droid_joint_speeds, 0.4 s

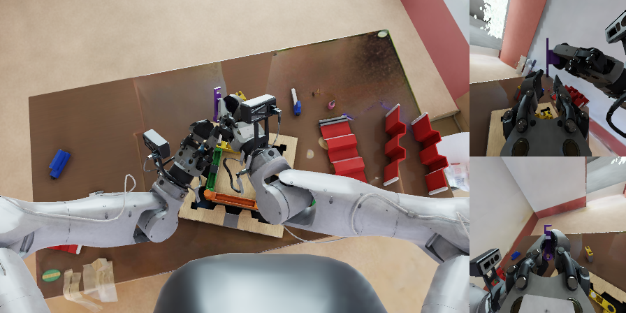R joints -7 -57 -11 -109 20 36 -34, 512 53 322, 84 55 -3, 49 -78 -39, 9. L joints 11 -48 34 -102 -12 5 70, 471 79 267, 81 -52 26, -58 -67 46, 19. Camera 190 16 1005, 28 1 -96, 4 -100 0

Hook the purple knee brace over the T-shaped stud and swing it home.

[0.00, 0.00, 0.00, 0.00, 0.00, 0.00, 0.00, 1.00, -0.04, 0.38, 0.16, -0.23, 0.17, 0.00, -0.13, 0.84]
